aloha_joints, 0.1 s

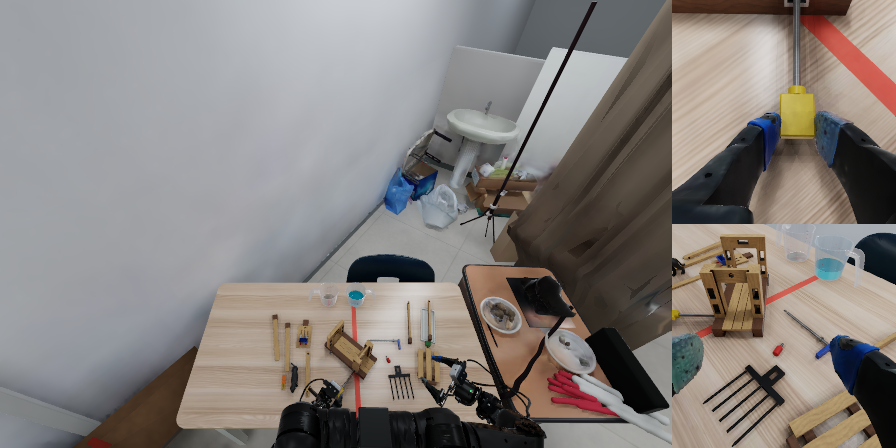R joints -1 75 -53 72 33 28 61, 234 -237 186, 61 77 -21, 78 -62 0, 79. L joints 22 -28 29 86 -7 -6 2, 190 69 24, 61 -48 -63, -62 -78 0, 22. Camera -109 75 1221, 70 2 -71, 3 -100 1
[0.383, -0.494, 0.505, 1.504, -0.129, -0.108, 0.028, 0.23, -0.022, 1.317, -0.927, 1.260, 0.577, 0.495, 1.069, 0.85]

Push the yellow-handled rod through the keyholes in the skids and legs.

[0.357, -0.480, 0.514, 1.488, -0.120, -0.109, 0.043, 0.00, -0.022, 1.317, -0.927, 1.260, 0.577, 0.495, 1.069, 0.86]
